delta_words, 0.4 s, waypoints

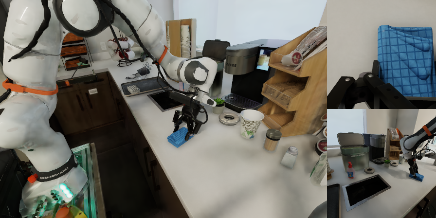R 37 464 565, -41 84 -34, -64 0 77, 68. Camera 484, -4 49 87, 100 9 0

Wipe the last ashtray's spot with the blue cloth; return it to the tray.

R left 12 near 4 cw 1 close 40
